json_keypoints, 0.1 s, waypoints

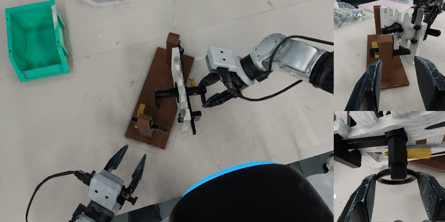R 267 -94 82, -4 78 -63, 93 -19 -30, 46. L 179 86 129, 70 -70 -17, -71 -71 1, 33. Camera 91 48 675, 27 -8 -96, -30 -95 0
{"right": {"points": [271.9, -187.1, 156.6, 236.0, -87.3, 91.5, 297.6, -99.9, 71.6]}, "left": {"points": [95.2, 169.8, 149.8, 159.8, 67.2, 129.2, 197.6, 105.0, 129.0]}}

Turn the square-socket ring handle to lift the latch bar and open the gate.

{"right": {"points": [266.7, -181.7, 156.8, 257.3, -85.7, 84.7, 275.8, -90.5, 78.7]}, "left": {"points": [95.4, 170.1, 149.8, 159.2, 66.8, 129.7, 197.8, 105.1, 129.2]}}
